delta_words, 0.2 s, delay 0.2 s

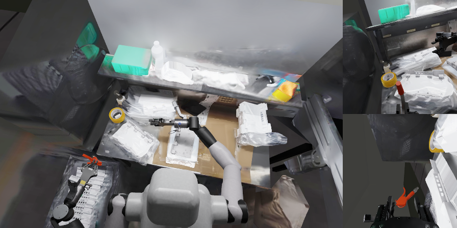R -115 1008 428, -100 8 4, 8 100 2, 47. L -413 989 183, 25 30 92, 93 18 -32, 9. Camera 1232, 0 90 43, 100 0 0

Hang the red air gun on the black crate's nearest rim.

R right 0 open 1 L left 14 down 35 near 39 tipnear 6 ccw 6 tipright 11 close 9
